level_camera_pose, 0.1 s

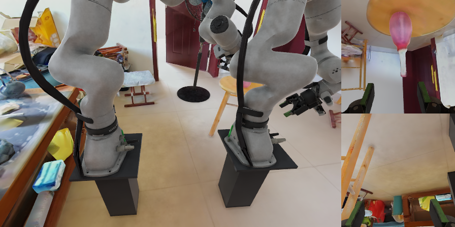R 630 509 765, -62 77 18, -28 1 -96, 91. L 394 258 896, 62 55 56, -67 -1 74, 64. Camera 847, 0 57 82, 100 0 0
R658627441438577518472501404091 L599564474562555556433499574064

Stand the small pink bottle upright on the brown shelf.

R658627441438577518472500404091 L599566479560555557431500572063
